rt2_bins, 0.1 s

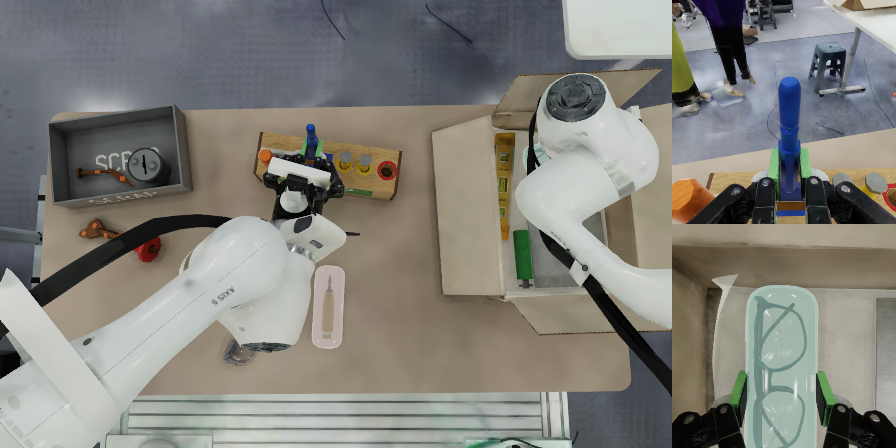R 680 -441 48, 1 -43 -90, -100 -4 1, 60. L 659 51 180, 92 -13 -38, -14 -99 0, 19. Camera 445 -2 904, 11 1 -99, 1 -100 -1

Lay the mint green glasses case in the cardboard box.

0 128 128 126 128 128 128 195 128 128 128 128 128 128 255
